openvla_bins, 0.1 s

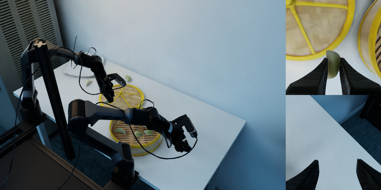R 170 192 1049, 62 50 60, 23 61 -76, 57. L -169 21 1349, 20 74 64, 54 47 -70, 17. Camera 978, 0 -77 -63

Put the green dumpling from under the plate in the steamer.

128 128 128 128 128 128 146 136 139 111 124 130 125 0
